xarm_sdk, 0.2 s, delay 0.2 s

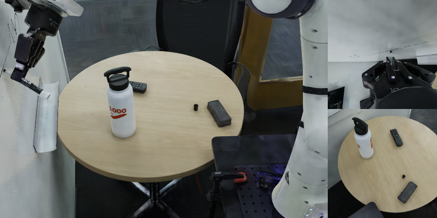R 113 690 502, -65 43 -63, 71 5 -70, 17. Camera -588 398 1010, 74 -4 -67, -6 -100 -1
arm.set_servo_cartesian([113.2, 689.5, 502.2, -131.9, -19.7, 73.4])
arm.set_gripper_position(162)

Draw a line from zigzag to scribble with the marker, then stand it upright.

arm.set_servo_cartesian([140.8, 702.0, 503.5, -131.2, -21.3, 73.8])
arm.set_gripper_position(0)
